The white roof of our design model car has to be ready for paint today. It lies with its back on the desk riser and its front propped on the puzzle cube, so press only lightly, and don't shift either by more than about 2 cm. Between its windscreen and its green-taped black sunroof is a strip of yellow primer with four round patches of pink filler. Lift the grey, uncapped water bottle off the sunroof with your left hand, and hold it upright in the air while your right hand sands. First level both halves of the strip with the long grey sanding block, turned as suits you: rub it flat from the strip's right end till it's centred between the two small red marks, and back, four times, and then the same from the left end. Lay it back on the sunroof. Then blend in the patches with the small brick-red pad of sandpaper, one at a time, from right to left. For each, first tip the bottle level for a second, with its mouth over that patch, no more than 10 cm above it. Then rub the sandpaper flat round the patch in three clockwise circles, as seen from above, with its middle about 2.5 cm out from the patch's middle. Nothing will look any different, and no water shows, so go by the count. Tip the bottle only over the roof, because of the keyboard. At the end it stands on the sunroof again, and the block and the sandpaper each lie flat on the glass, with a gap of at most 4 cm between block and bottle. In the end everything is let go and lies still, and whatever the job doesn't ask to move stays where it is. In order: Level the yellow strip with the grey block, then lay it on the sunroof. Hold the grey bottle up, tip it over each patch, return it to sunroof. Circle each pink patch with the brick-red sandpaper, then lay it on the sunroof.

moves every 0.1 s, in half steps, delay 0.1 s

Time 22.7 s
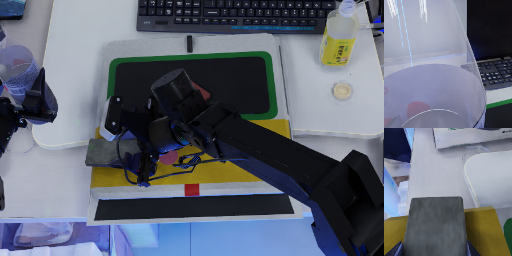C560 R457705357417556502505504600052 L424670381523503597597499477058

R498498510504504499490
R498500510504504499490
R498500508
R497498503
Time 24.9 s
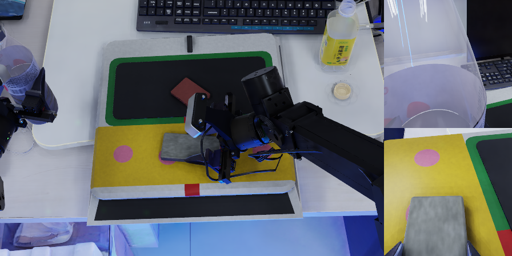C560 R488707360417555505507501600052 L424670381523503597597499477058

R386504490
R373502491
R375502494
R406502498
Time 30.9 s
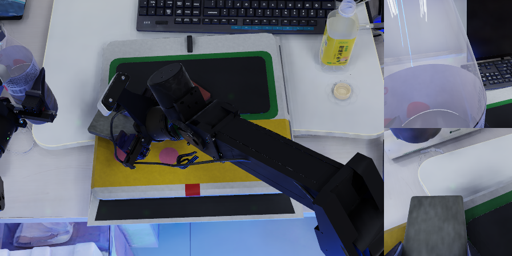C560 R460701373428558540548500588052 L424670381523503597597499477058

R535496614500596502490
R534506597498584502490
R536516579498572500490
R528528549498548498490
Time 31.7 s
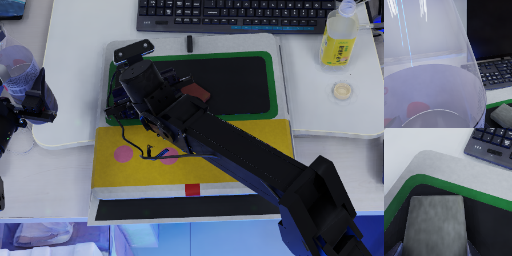C560 R466706394467557575591499540052 L424670381523503597597499477058

R503504503
R504502501
R504502501
R504502501
R504502501
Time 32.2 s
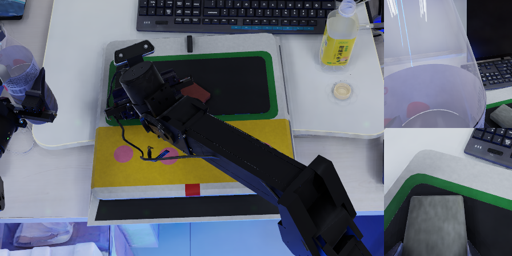C560 R466706394467556576592499540052 L424670381523503597597499477058

R504502501
hold
hold
hold
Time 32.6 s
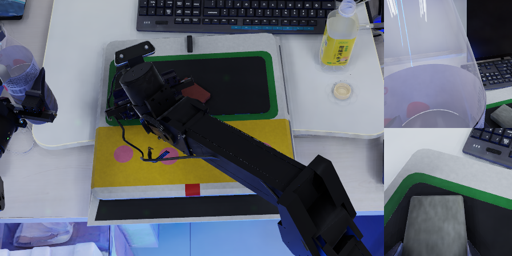C560 R466707394468556576592499540052 L424670381523503597597499477058

R502500500500500500520
R502500500500500500520
R500500500498500500516
hold
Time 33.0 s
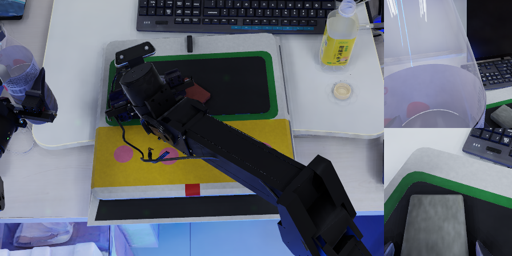C560 R466707394468556576592499540069 L424670381523503597597499477058

hold
R502504500
hold
R500488500
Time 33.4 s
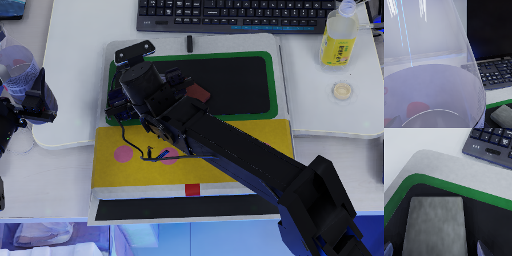C560 R466706395468557576592499539069 L424670381523503597597499477058

R498474500
R507454495500496500500
R519446490500492498500
R549450482500478500500
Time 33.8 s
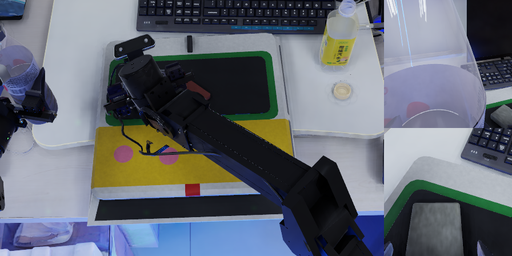C560 R467701394467558575591499541069 L424670381523503597597499477058

R573460477502464500500
R591474477503456503500
R598484474505450503500
R576494471505452503500
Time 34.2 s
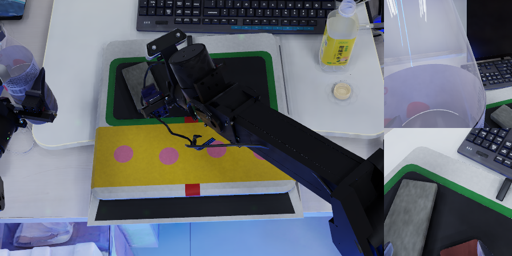C560 R489697389448558563578501563069 L424670381523503597597499477058

R558502476505458503500
R523512480504472501500
R504514489504484501500
R493508492504492501500
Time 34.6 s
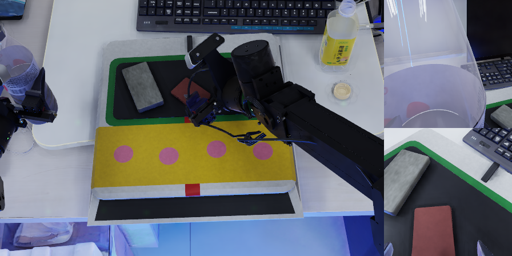C560 R495699387440558555569501573069 L424670381523503597597499477058

R495504495
R495498497
R495498497
R495498497
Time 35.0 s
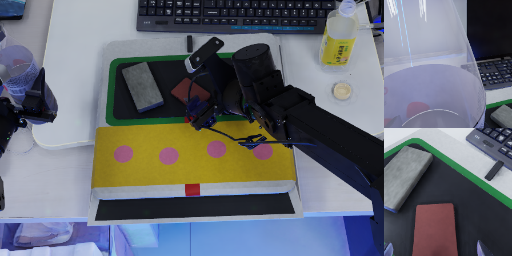C560 R495700386440557555568501573069 L424670381523503597597499477058

R495498497
R495498497
R497498497
hold
hold
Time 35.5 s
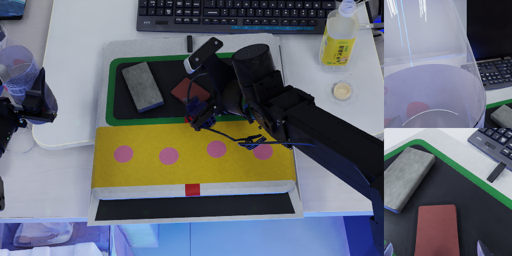C560 R495700386439557555567501574069 L424670381523503597597499477058

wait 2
R493500505
R487502512
R479512520
R477528524
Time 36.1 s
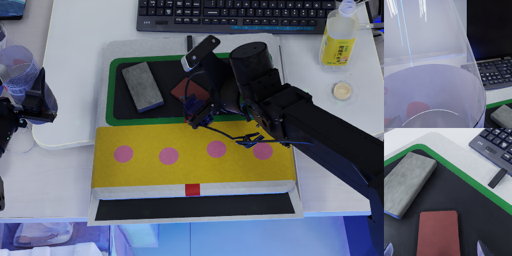C560 R492699388438556555566500575069 L424670381523503597597499477058

R484538517
R491538512
R498528510
R501524506
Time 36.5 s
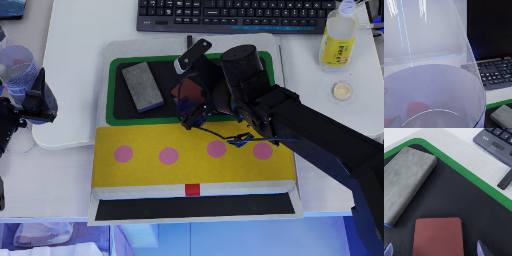C560 R490705390438556554566501575069 L424670381523503597597499477058

R501514504
R502510502
R502508502
R502508502
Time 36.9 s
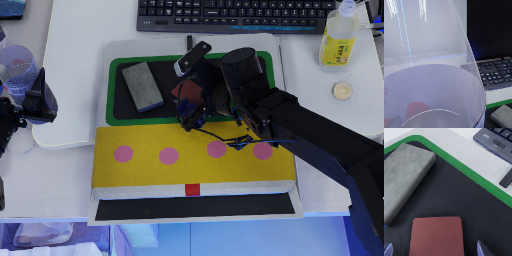C560 R490706390438556554566500575069 L424670381523503597597499477058

R503508503
R502508502
R502506502
R502504500
hold
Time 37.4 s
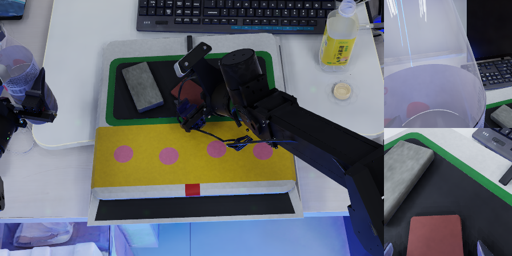C560 R490707390438557555567500575069 L424670381523503597597499477058

hold
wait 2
R500500500500502500460
R500500500500502500460
R500498500500500500460
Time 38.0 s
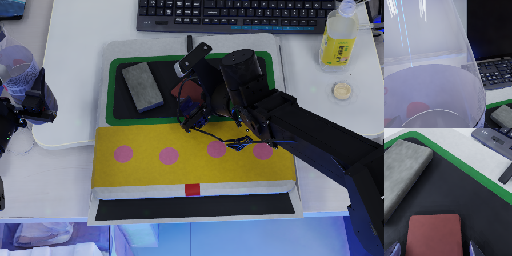C560 R490707390439557555567500574043 L424670381523503597597499477058

R500498500500500502460
R500498500500500502460
R498498500500498500460
L510500500
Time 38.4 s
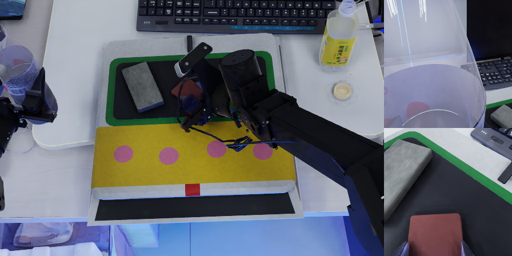C560 R490707390439557555567501574043 L424670381523503597597499477058

L521500498
L547500498500504500490
L568496496500506500490
R500490500502500500490 L593496495500508500490
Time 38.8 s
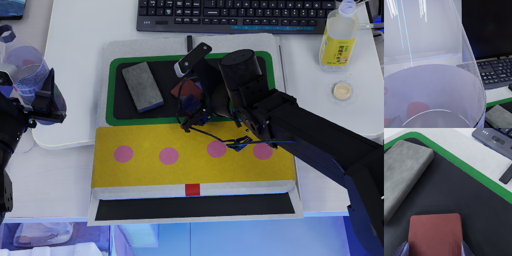C560 R490707390438557555567501574043 L432671380525503597597498475058

R500480500503500503490 L606496494500510502490
R502468500505500503490 L622498493500510502490
R502458500507500504490 L630500495500510502490
R518468502503494503490 L636500494501512504490
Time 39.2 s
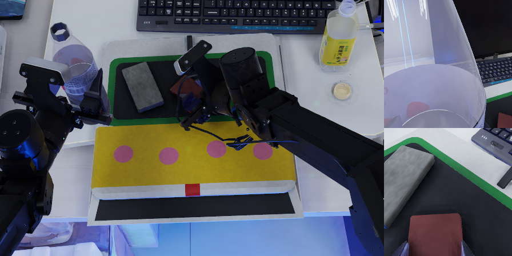C560 R490704390438555556567500574043 L456670379533503595595499467058

R536484506500490500490 L636498496501512506490
R563496510498482498490 L629504499504516528490
R581498511498476498490 L623510500508518547490
R592502510498470498490 L606524500514524577490
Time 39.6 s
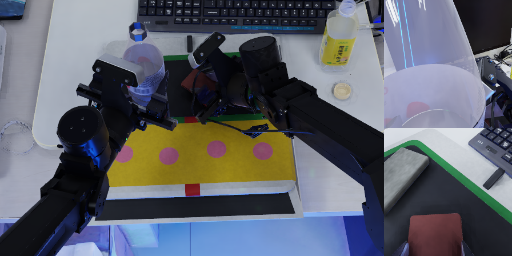C560 R500702392432555549559501581043 L483668377544505590589513456058

R594504508497466497490 L592536501518528598490
R587502506498468498490 L569558501522532617490
R579512503498470500490 L551576499524532628490
R556514498498476500490 L531592498524532626490
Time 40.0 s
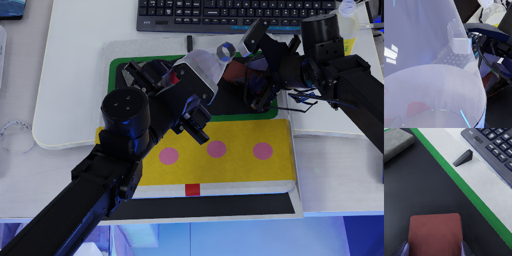C560 R519702397425556537545502589043 L497675377551525582551568447058

R534508495498480500490 L513598499523528622490
R510502492500486500490 L500586502521524601490
R500502492498492502490 L495570503519520584490
R497504493 L497540503513514552490
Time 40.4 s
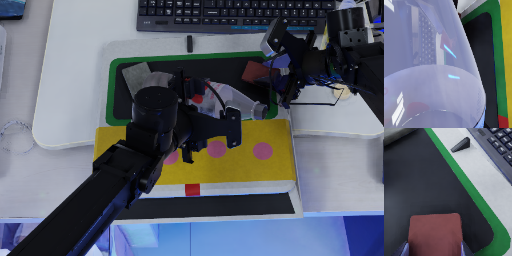C560 R524702397423556530538502593043 L499692376541547578486588455058

R497504495 L500520502508508530490
R497504495 L500506502503502513490
R497504495 L500506502501500506490
R497502495 L502508500
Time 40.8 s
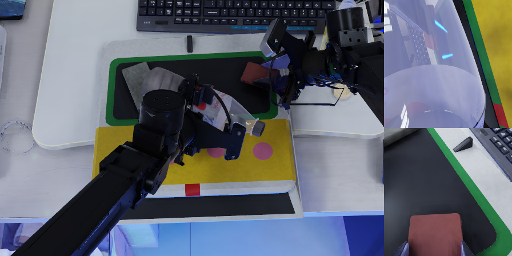C560 R523702396422556530537502593043 L498693376539548579478588458058

L502506500
L502506500
L500506500
L500506500
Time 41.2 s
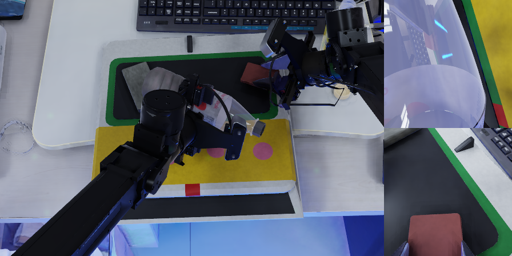C560 R523702396422556529537503593043 L499693376539548579477588458058

L500504502
hold
hold
hold
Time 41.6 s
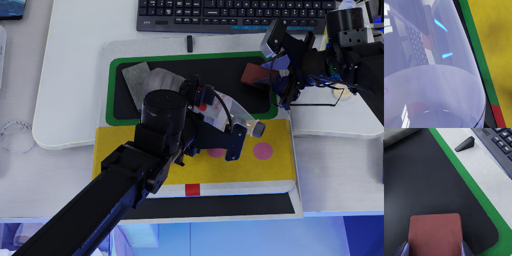C560 R523703396422556529537503593043 L499694377539549578477587457058

hold
R504500489 L494490501497498487490
R507500477 L490480500495494476490
R512494455 L477456501487488446490
R517486442508500502490 L467430501484482423490
R518486424508500502490 L458408503481476396490
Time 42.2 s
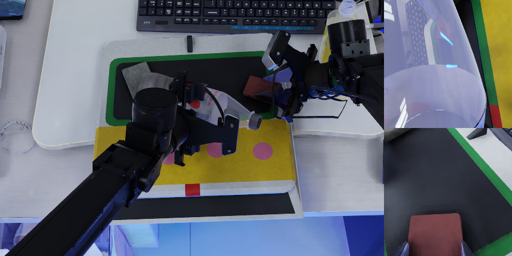C560 R525704384422556527536505593043 L493687377546542579511585448058

R522488417506500501490 L454402502479472381490
R517488410506500499490 L455414501474474374490
R513490409506500499490 L455424501474474372490
R504506415 L461442500478478383490
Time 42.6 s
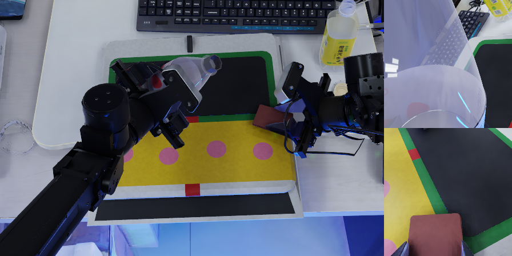C560 R529703368422556528536504593043 L484675379550521584568550447058

R498522422 L465454501480480395490
R484526441 L474468498486486423490
R472522457 L480476498493490445490
R460508485506504499490 L488480497498494471490
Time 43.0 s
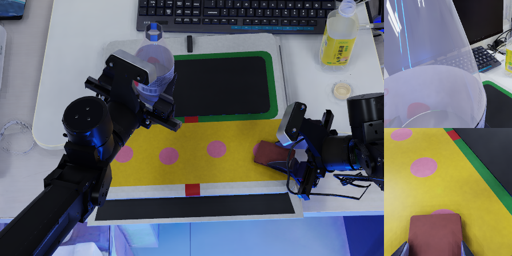C560 R526708354422555529536502593043 L479671380545507589589505454058

R451502500 L495482497501498486490
R448502515 L497486497503500495490
R465502540 L499486496
R491502553 L499486496
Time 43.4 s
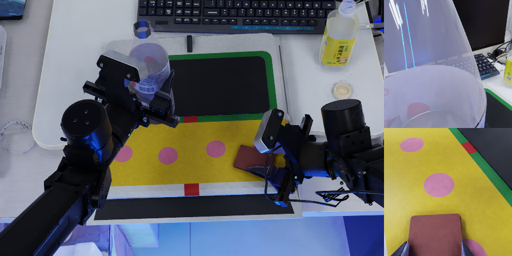C560 R517708356421555528535502594043 L479671380544505589590500456058

R510504559 L499488496
R531504546 L498490498
R548504533 L500494498
R554504507
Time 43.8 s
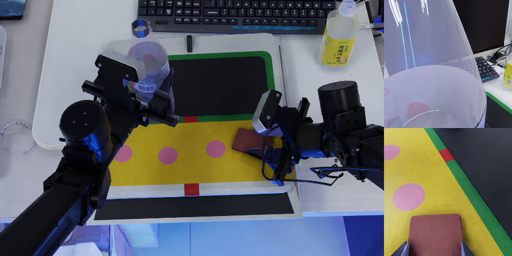C560 R521708364422555529536502593043 L479669380544503590590500456058

R552504489
R538504467
R524504454
R498506453
